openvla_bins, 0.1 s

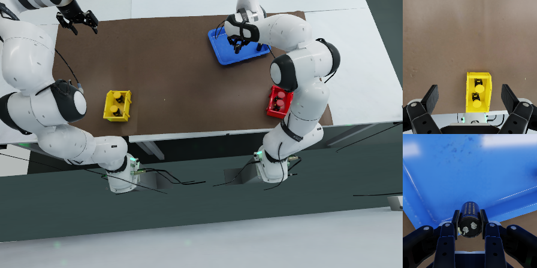R 207 -496 1258, 0 31 95, 100 5 -2, 31. L -510 -450 982, 5 34 94, 100 -4 -4, 87. Camera 1138, 0 -30 -95

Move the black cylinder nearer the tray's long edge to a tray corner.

127 128 128 128 128 129 0 128 128 128 128 128 128 254
